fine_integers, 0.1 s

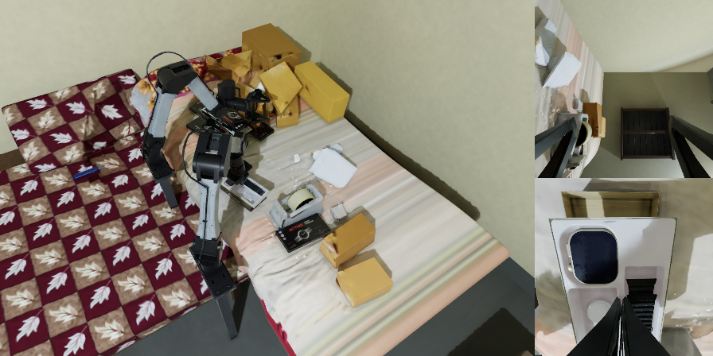R 267 11 91, 10 4 -99, 96 27 11, 4. L 492 176 265, 67 -74 -2, 2 -1 100, 98. Camera -81 -777 1150, 33 55 -77, 86 -52 0
26735,1147,9070,18579,24524,1401,394,49165,17565,26544,15088,5872,5623,9781

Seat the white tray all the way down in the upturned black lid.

26687,1789,8372,18588,24534,1399,0,49192,17567,26559,15092,5857,5637,9820
